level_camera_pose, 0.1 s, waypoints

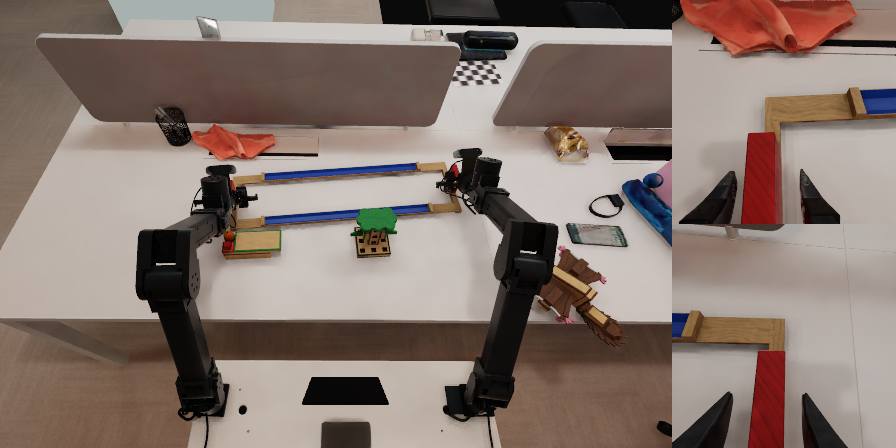R 387 851 716, -9 58 81, 99 0 11, 40. L -294 854 640, -9 59 80, 99 0 11, 41. Camera 915, 2 85 53, 100 -2 0
R597713429491558581599500511040 L427713410491559580599500511041

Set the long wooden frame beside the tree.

R597713429492559581600500510000 L426713410492559580599499510000
